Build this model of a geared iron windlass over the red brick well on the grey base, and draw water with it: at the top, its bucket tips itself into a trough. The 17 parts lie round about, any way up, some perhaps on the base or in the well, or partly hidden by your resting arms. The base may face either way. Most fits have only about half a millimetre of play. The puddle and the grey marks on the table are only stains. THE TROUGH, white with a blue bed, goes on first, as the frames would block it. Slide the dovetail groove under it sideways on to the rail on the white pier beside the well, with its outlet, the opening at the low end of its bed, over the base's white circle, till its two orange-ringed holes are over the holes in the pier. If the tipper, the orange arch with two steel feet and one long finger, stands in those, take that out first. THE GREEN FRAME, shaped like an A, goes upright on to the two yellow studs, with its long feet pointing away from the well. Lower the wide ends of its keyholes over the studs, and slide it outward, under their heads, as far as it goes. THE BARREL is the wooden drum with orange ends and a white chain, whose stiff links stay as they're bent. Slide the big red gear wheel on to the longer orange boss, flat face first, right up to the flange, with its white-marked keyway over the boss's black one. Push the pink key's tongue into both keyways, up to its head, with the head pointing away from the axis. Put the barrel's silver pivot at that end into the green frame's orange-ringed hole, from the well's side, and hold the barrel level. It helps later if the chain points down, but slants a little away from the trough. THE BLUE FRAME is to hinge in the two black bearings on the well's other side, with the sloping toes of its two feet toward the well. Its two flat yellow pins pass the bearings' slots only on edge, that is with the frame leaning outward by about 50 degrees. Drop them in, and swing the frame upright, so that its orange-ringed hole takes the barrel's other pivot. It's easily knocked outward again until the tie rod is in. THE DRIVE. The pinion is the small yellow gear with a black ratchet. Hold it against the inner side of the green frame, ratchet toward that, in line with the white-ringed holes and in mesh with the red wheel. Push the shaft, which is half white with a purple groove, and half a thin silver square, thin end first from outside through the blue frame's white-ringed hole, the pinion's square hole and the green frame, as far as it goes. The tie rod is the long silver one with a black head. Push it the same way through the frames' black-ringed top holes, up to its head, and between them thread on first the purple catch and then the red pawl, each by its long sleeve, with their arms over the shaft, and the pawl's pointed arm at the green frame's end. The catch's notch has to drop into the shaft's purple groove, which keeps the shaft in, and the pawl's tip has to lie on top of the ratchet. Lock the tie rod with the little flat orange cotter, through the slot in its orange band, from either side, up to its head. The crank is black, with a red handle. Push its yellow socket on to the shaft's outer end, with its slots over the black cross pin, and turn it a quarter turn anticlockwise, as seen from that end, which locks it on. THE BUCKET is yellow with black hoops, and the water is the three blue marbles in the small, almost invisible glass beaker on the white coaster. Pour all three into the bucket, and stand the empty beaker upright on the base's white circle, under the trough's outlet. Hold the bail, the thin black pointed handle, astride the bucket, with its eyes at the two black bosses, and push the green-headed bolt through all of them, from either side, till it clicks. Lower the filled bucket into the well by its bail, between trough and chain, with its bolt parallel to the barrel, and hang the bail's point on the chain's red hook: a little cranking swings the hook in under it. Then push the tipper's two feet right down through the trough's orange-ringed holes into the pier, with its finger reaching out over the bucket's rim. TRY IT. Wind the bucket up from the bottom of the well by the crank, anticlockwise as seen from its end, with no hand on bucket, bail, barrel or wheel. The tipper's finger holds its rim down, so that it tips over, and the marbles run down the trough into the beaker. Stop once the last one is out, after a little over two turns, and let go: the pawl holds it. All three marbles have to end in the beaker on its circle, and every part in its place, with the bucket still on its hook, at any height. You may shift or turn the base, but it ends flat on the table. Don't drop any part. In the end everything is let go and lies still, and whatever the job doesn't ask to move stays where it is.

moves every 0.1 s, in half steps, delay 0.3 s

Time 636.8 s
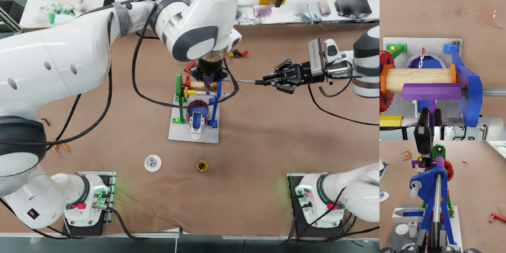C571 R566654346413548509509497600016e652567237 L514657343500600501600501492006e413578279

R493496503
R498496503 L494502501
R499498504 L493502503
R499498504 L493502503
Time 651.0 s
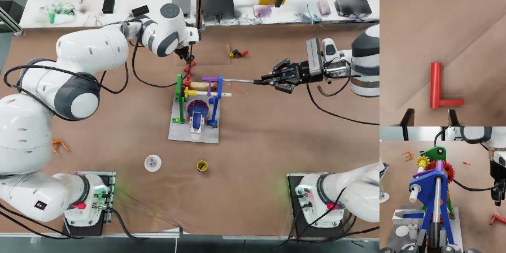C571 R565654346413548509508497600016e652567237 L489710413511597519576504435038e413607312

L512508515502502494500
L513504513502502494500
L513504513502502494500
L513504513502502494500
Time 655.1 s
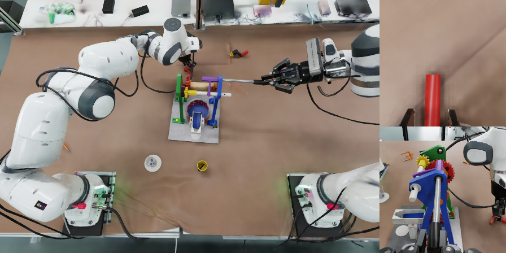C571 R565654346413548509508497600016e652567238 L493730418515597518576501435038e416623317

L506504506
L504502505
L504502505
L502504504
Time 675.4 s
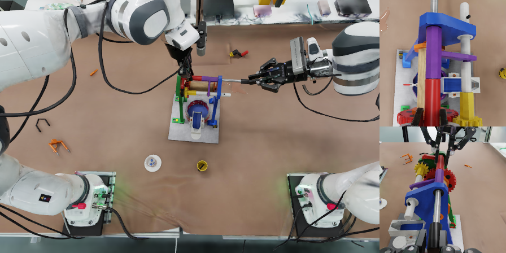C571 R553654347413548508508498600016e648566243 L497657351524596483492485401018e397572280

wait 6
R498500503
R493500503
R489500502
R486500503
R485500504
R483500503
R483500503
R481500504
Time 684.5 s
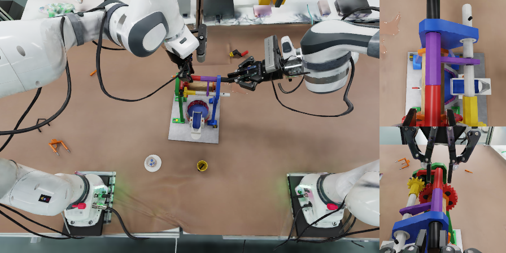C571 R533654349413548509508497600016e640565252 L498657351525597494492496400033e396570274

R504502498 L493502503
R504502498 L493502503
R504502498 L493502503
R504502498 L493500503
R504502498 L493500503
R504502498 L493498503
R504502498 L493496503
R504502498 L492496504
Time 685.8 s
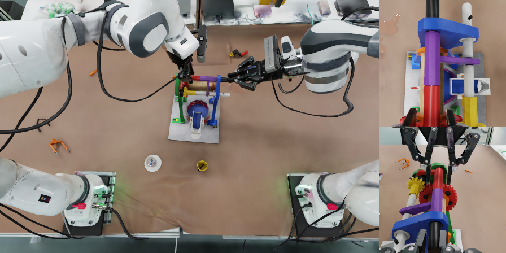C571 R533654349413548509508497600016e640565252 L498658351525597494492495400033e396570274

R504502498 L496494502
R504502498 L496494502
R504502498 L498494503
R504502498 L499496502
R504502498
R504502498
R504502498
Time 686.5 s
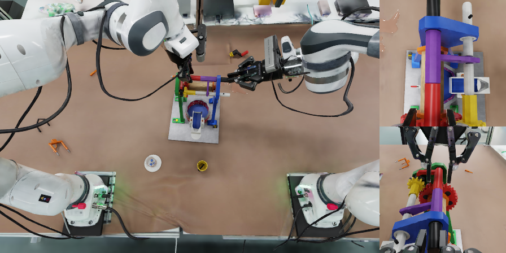C571 R533654349413548509508497600016e640565252 L497657351525597493492495400033e396570274

R504502498 L497480501
R504502498 L491460503
R504502498 L485440504
R504502498 L482428505
R504502498 L473426504
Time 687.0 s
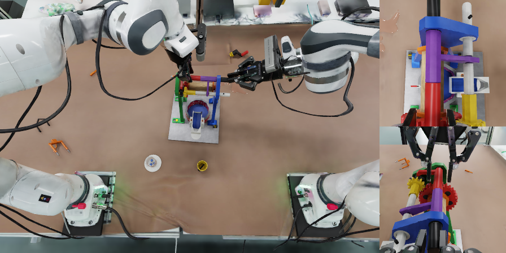C571 R533654349413548509508497600016e640565252 L497656352524597493492495400033e396570274

R504502498 L470428502501498498500
R504502498 L447450508500494500500
R504502498 L428470514500490500500
R504502498 L421486517500488500500
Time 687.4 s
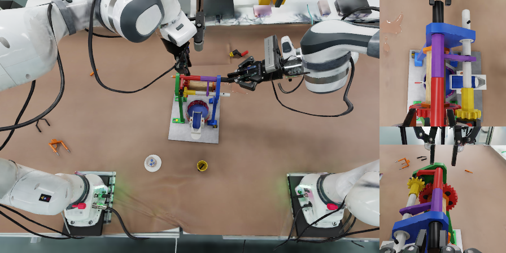C571 R533654349413548509508497600016e640565252 L495647354524597493493494400033e395569274

R504502498 L414498517497486501500
R504502498 L412508513497486501500
R504502498 L408512511497484501500
R504502498 L428510503498488499500
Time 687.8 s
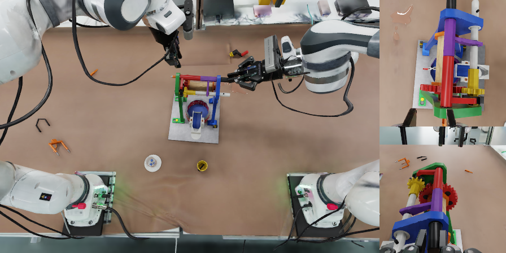C571 R533654349413548509508497600016e640565252 L485642358522597495499495400033e393568271

R504502498 L427512502498488499500
R504502498 L425514505501488498500
R504502498 L417518509501486498500
R504502498 L431514507501488498500
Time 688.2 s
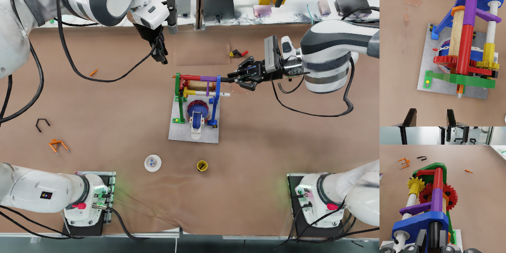C571 R533654349413548509508497600016e640565252 L474644363520598495507494400033e391567270

R504502498 L431516509501488498500
R504502498 L430520511502486497500
R504502498 L422524515502484497500
R504502498 L435520512504488498500
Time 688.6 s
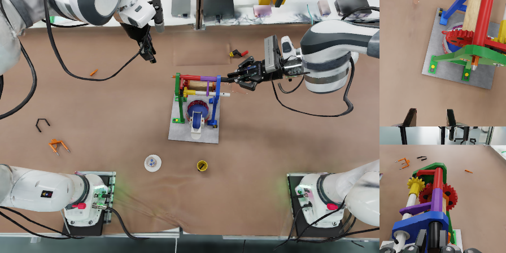C571 R533654349413548509508497600016e640565252 L462647366518598495514493401033e389567268

R504502498 L433522513504488498500
R504502498 L431524514504488498500
R504502498 L423528518504486501500
R504502498 L433522513504488501500
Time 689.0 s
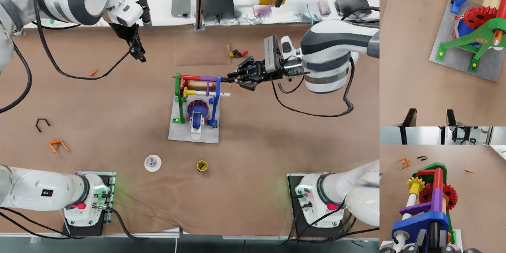C571 R533654349413548509508497600016e640565252 L450650371517598496523492403033e387566267

R504502498 L431524517504488501500
R504502498 L427526519506488502500
R504502498 L418532522505486503500
R504502498 L430528518505488503500
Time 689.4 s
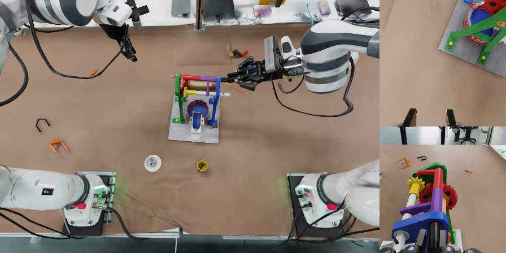C571 R533654349413548509508497600016e640565252 L440654374516599496530491405033e385566268

R504502498 L429532520505488503500
R504502498 L427534523506488506500
R504502498 L419540528506486506500
R504502498 L433536525504488505500
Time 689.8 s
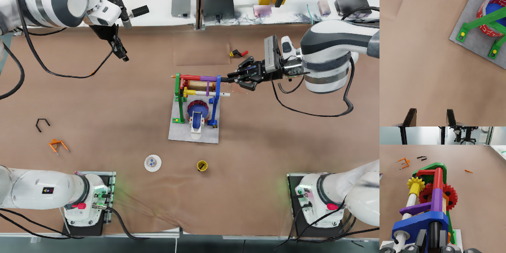C571 R533654349413548509508497600016e640565252 L430658378516599497538491408033e384566268

R504502498 L432540526504488505500
R504502498 L429542530503486507500
R504502498 L422546534504484508500
R504502498 L435540529503486507500
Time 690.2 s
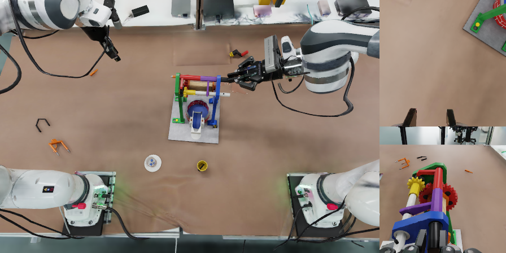C571 R533654349413548509508497600016e640565252 L419662381515599498544491411033e383566270

R504502498 L433542528504486505500
R504500498 L431542528503486507500
R504502498 L423546533503484507500
R504502498 L436538527503486507500
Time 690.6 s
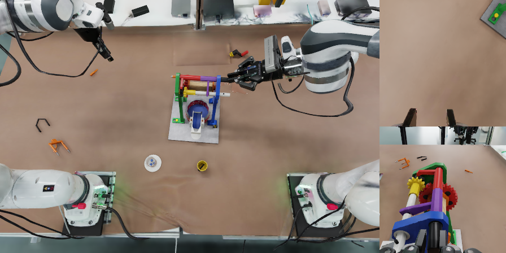C571 R533654349413548509508497600016e640565252 L408667385513599498551492414033e381567273

R504502498 L435540529503486507500
R504502498 L433542532503486507500
R504500498 L427544538503484507500
R504500498 L439538534504486505500
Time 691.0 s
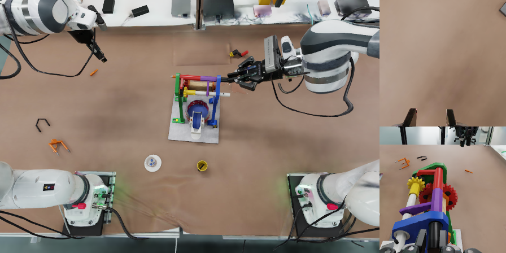C571 R533654349413548509508497600016e640565252 L398673389511599498557492418033e380568277

R504500498 L437540537504486505500
R504502498 L434544538503486507500
R504502498 L426546539503484507500
R504500498 L438540535503486507500
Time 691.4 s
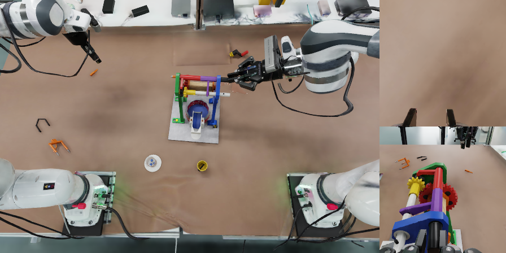C571 R533654349413548509508497600016e640565252 L389678392509600498562493422033e378570281

R504502498 L437542537503486507500
R504502498 L436546539503486507500
R504502498 L430550540503484507500
R504502498 L441542535503488507500
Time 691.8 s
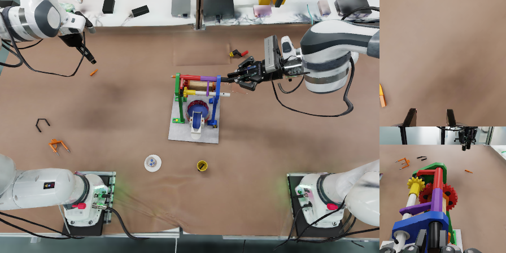C571 R533654349413548509508497600016e640565252 L379684395508600499568494427033e376572286

R504502498 L438546535503488507500
R504500498 L437550537503486507500
R504502498 L430554540503486507500
R504502498 L442546533503488507500
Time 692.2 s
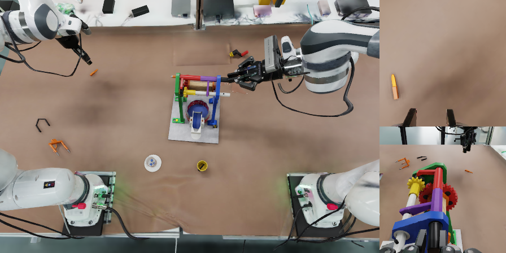C571 R533654349413548509508497600016e640565252 L370691399506600498573495432033e374575291

R504502498 L443550534503488507500
R504502498 L447548532503490507500
R504502498 L451544530503490507500
R504500498 L455540528503492507500
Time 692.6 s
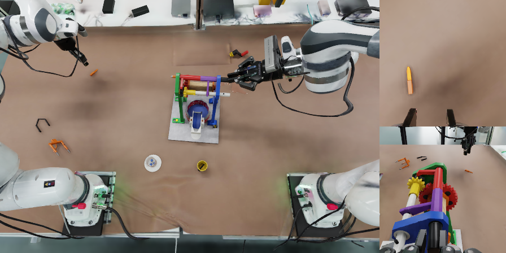C571 R533654349413548509508497600016e640565252 L360698403504600498578496437033e371579297

R504500498 L468528522504494505500
R504502498 L478526519504496505500
R504500498 L486524514505498503500
R504500498 L489524512505498503500
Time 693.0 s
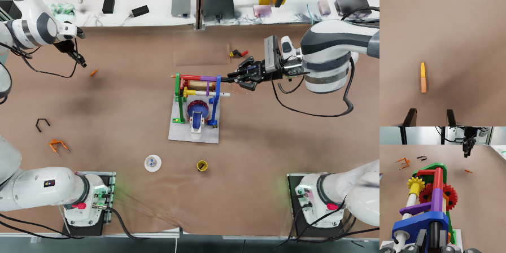C571 R533654349413548509508497600016e640565252 L354705405503600498581497441033e369583302

R504502498 L491524511
R504500498 L491522511
R504500498 L489522509
R504500498 L489520509
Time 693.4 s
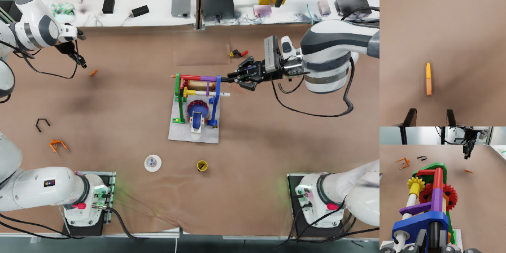C571 R533654349413548509508497600016e640565252 L351709407502600498582497442033e369586305

R504500498 L489518509
R504500498 L492514509
R504500498 L493508510
R504500498 L494504508
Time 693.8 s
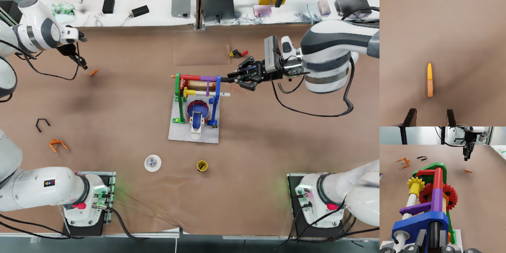C571 R533654349413548509508497600016e640565252 L351712407502600498582497443033e368587306

R504500498 L494502508
R504500498 L494502508
R504500498 L494502508
R504500498 L496502507
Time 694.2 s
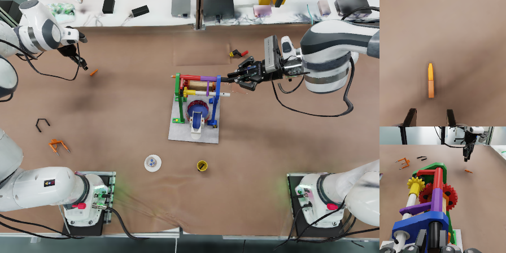C571 R533654349413548509508497600016e640565252 L350713407502600498582497443033e368588307

R504500498 L496502507
R504500498 L496502507
R504500498 L496502507
R504500498 L496502507
R504500498 L497502505
R504500498 L496502502
R504500498
R504500498
R504500498
